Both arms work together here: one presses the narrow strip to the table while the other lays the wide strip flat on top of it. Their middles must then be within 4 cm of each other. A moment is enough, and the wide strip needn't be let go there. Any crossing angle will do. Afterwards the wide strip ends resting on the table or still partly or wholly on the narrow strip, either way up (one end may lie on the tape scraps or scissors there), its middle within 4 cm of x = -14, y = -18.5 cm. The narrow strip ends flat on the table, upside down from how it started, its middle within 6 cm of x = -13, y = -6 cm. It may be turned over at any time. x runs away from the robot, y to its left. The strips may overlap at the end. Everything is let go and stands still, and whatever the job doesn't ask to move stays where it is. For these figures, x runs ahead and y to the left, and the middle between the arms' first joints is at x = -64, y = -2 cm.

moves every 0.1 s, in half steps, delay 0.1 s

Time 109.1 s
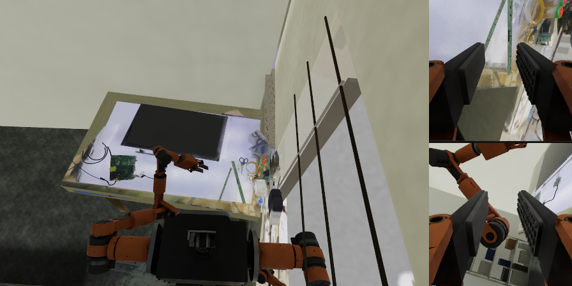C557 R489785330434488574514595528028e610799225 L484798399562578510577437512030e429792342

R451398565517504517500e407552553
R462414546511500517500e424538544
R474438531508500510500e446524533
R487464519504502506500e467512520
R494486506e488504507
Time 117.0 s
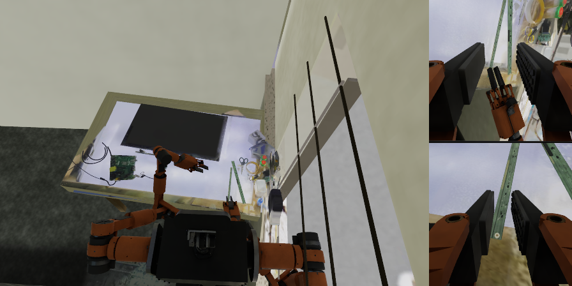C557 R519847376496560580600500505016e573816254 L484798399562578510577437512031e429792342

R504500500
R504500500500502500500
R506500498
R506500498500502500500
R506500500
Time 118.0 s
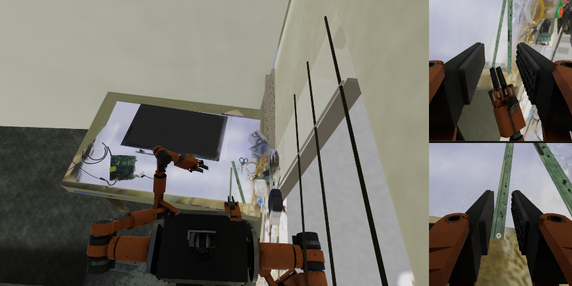C557 R521847376498560580600500502016e571816252 L484798399562578510577437512031e429792342

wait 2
R498498500500508500500
R498496500500514500500
R496496498500514500500
R496498498500512500500
R496500500500506500483
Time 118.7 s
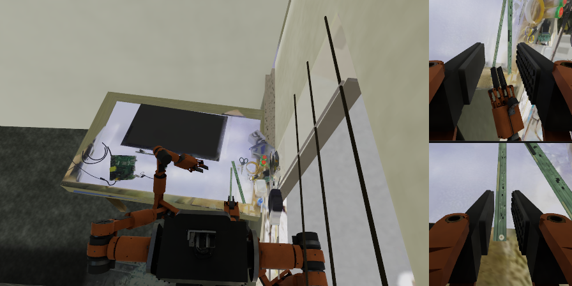C557 R522847376506560580600499493016e565815251 L484798399562578510577437512031e429792342

R498500500500502500483
R500500500500500500491
hold
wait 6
R500496502502500500519
R500492502502500500519
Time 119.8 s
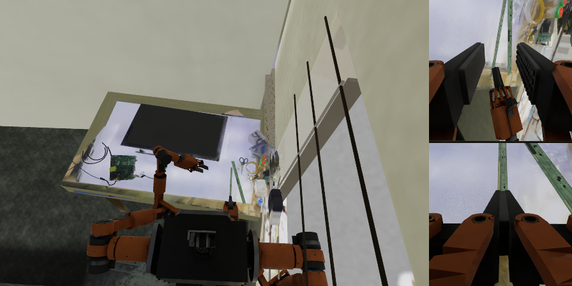C557 R521847376507560580600500491000e563814251 L484798399562578510577437512031e429792342

R500494500500500500517
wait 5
R500502500
R500504500
R500506500
R500506500
R500504500500498502500
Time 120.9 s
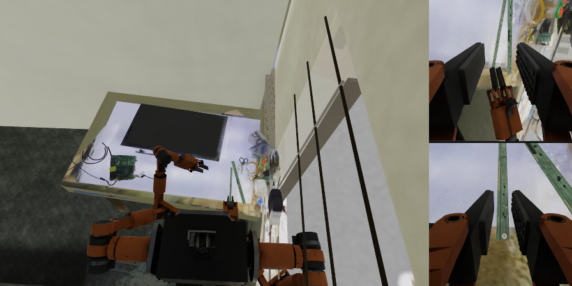C557 R521847376507560580600500491017e563814251 L484798399562578510577437512031e429792342

R500502500
R502502502500500500482
R500502500500500500482
R500500500500500500491
hold
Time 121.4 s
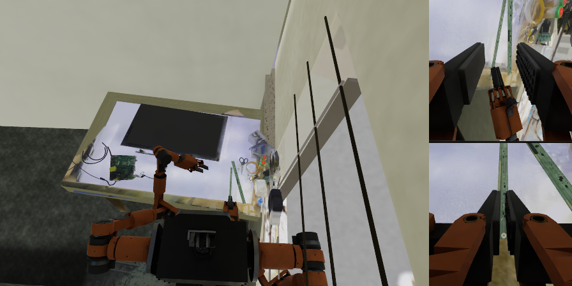C557 R521847376506560580600500493004e564814251 L484798399562578510577437512031e429792342

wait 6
R500492500
R500484500
R500476500502502500496
R500472500506502500496
R500482500
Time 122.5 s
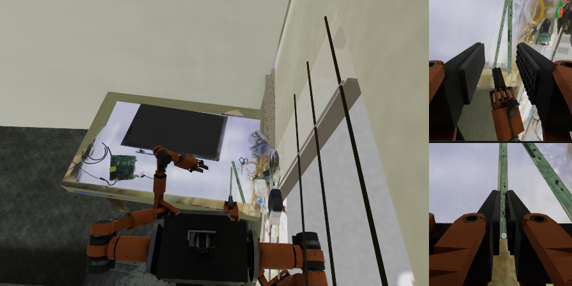C557 R522845376507559580600500492004e563814251 L484798399562578510577437512031e429792342

hold
hold
hold
R500500502502498498496e504500500
R498496502502494494496e504502500
R498492504501490490496e504502502
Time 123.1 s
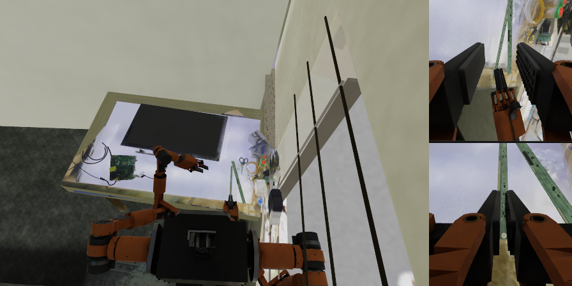C557 R521843376507558581600499493004e563814250 L484798399562578510577437512031e429792342

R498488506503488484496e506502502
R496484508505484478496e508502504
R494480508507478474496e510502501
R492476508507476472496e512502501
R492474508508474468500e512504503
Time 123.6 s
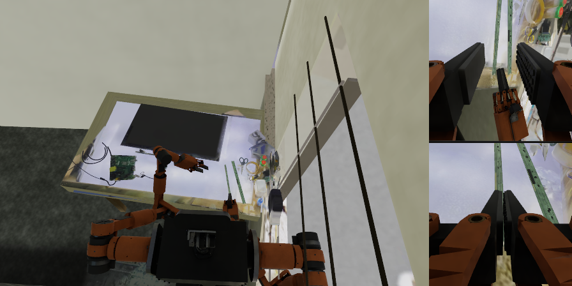C557 R520839378505554584598480508000e565814250 L484798399562578510577437512031e429792342

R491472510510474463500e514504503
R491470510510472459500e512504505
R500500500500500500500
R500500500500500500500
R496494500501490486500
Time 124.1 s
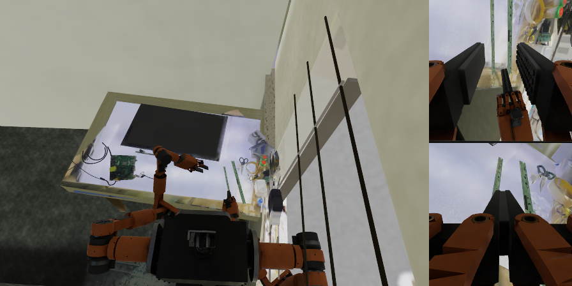C557 R518834379502548588589459521000e566815250 L484798399562578510577437512031e429792342

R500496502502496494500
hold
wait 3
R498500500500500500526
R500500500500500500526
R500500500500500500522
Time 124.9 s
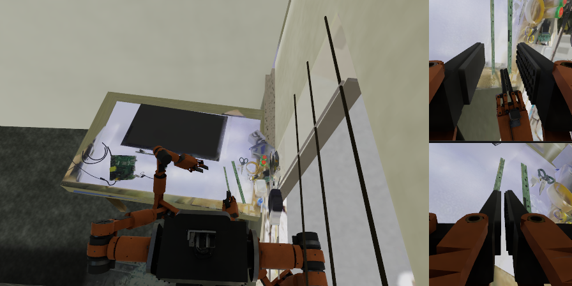C557 R518833380501548588586455523011e567815251 L484798399562578510577437512031e429792342

R500500500500500500505
hold
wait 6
R502506500498502506500e502500500
R506524498491506520500e506500498
R508540496482508535500e510500497
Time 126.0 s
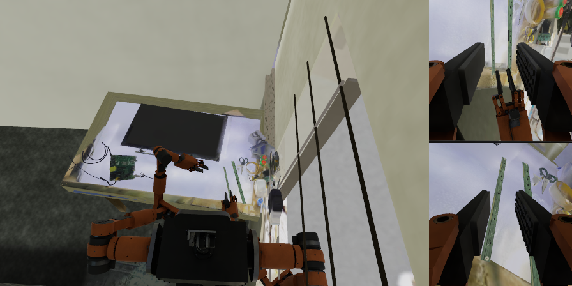C557 R518835379500549587588459523024e567815251 L484798399562578510577437512031e429792342

R510546494478512543500e514500497
R510538496480514547500e516500497
R510526496484512541500e516500495
R508512498491508524500e510500497
R502504500497502510500e502500500
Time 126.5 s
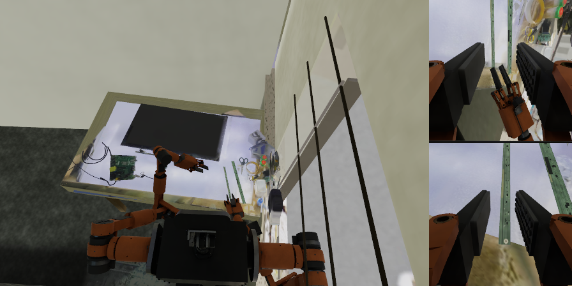C557 R520844378488561579599497517024e570815250 L484798399562578510577437512031e429792342

hold
hold
hold
hold
R500504500498502500494
R502506500498502498494
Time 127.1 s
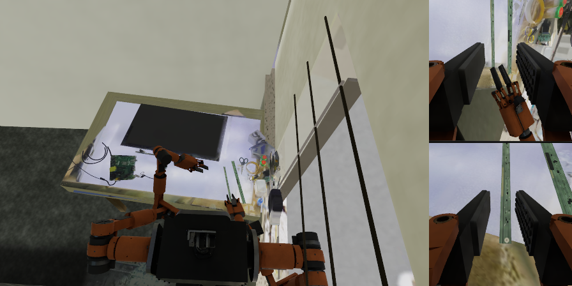C557 R521844378487561578599500516023e571815250 L484798399562578510577437512031e429792342

R502508500498500498495
R500506500
R502506500
R502506500
R500506502498500500500e488498497
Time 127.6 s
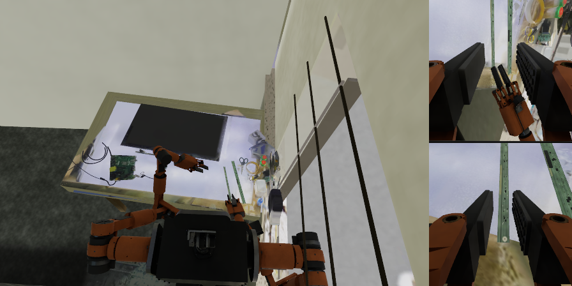C557 R521845378488562578599500516018e570815250 L484798399562578510577437512031e429792342

R500504502e484498497
R500504500
R500506500498502500500
R502506500
R500504500
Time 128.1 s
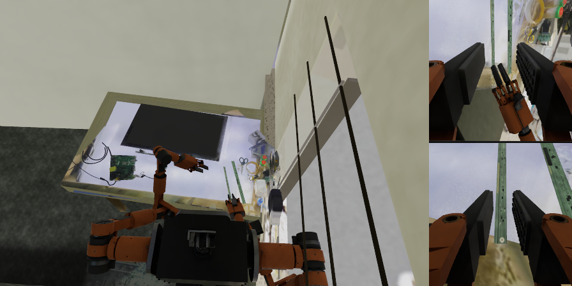C557 R521846379488563577599500515018e568814250 L484798399562578510577437512031e429792342

R500504500498500500500
R502504500
R502506500
R500504502
hold
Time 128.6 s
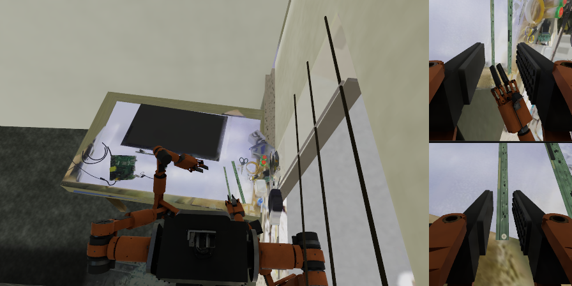C557 R521847378488564576599500515018e568814250 L484798399562578510577437512031e429792342

hold
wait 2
R500500500498500498481
R500500500498500498481
R500500500500500500490
R500500498500500500490
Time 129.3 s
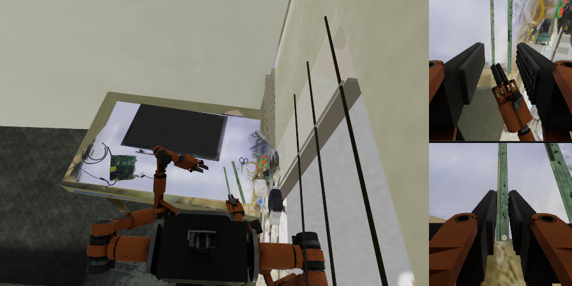C557 R521847379489564576599500515010e568814250 L484798399562578510577437512031e429792342

R500500498500500500490
R500500500
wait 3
R500498500500500500514
R500498500500500500507
R500498500500500500505
R500500500
R500500500500500500483
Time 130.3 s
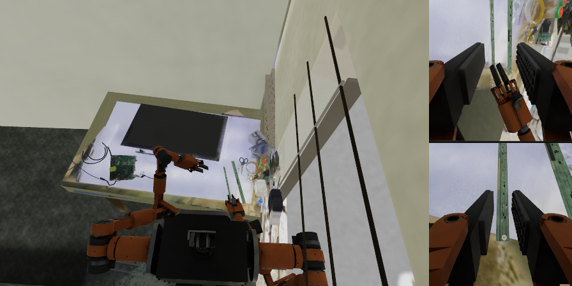C557 R521847379489564576599500515017e568814250 L484798399562578510577437512031e429792342

R500500500500500500483
R500500500500500500490
R500500500500500500490
R500500500500500500490
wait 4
R500498500500500500514
R500496500500500500507
R500498500500500500505
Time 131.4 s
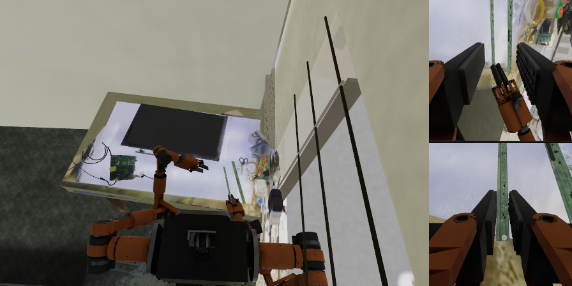C557 R521847379489564576599500515014e568814250 L484798399562578510577437512031e429792342

hold
R500500500500500500483
R500500500500500500483
R500500500500500500491
hold
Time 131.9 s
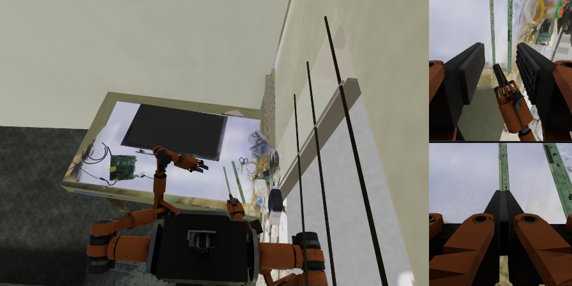C557 R521847379489564576599500515000e568814250 L484798399562578510577437512031e429792342

hold
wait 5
R500498500500500500519
R500498500500500500519
R500500500500500500516
hold
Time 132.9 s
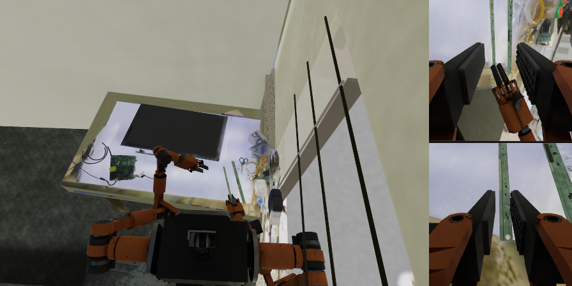C557 R521847379489564576599500515015e568814250 L484798399562578510577437512031e429792342

R502500500500498500500
R504502502500496500500
R504502502500496500500
hold
hold
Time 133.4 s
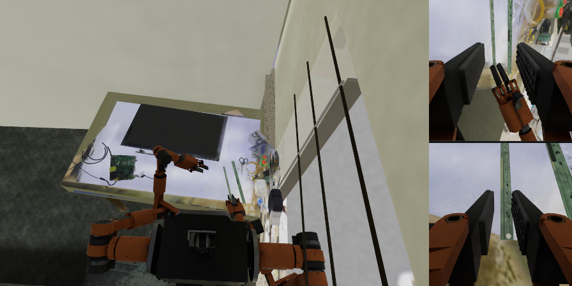C557 R521847379487564576599500517016e570815251 L484798399562578510577437512031e429792342

hold
hold
hold
R500502500500498500483
R500500500500498500483
R502500500500500500491
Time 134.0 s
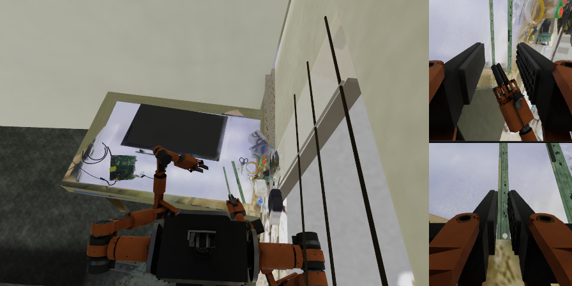C557 R521847379486564576598500518007e570815251 L484798399562578510577437512031e429792342

hold
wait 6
R500492500
R500484500
R500478500504500500496
R500472500508500502496
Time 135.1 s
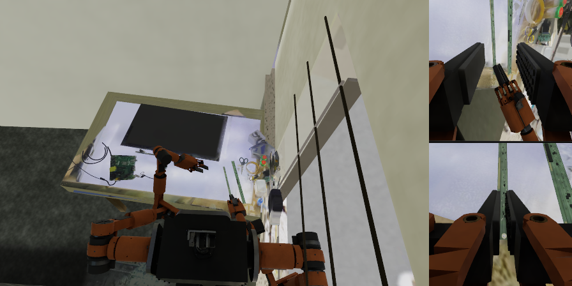C557 R522846379487564576598499518004e570815251 L484798399562578510577437512031e429792342

R500482500
R498496500
hold
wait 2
R500498500500498498496e502500502
R500494504504494492496e502500502
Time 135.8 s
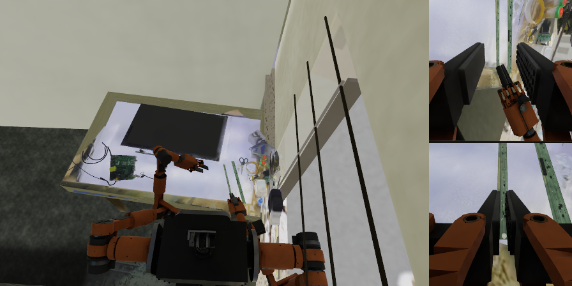C557 R522842379486561578598500518004e571815250 L484798399562578510577437512031e429792342

R500488508507490484496e502500502
R501484510511484475496e502500502
R499478512514480467496e502500500
R499472514518476461496e502500502
R497468514520474457496e504502502
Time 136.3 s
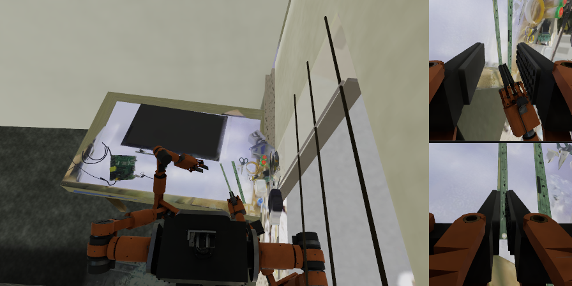C557 R522839381488557581592476530004e571815251 L484798399562578510577437512031e429792342

R497464514520472451495e504502504
R495460516521472447495e502502506
R493456516523472445496e504502504
R491454514523472443495e504502504
R491450512525472441496e504502504
